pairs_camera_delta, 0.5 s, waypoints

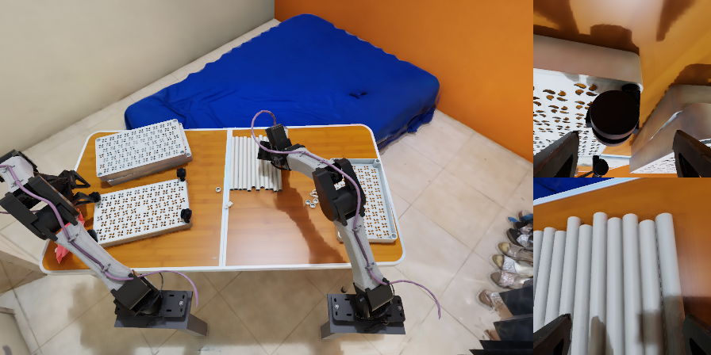R 17 -102 1126, -22 -16 96, 96 13 24, 70. L -608 53 994, 44 25 86, -47 -75 46, 61. Camera 947, -1 -53 -85

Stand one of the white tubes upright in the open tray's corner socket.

R: position x=-5 y=+4 z=+3 rotation rx=+1.5 ry=-0.8 rz=-0.1 grip=-1 | L: position x=+25 y=+11 z=-65 rotation rx=-0.5 ry=+0.3 rz=+0.1 grip=+1
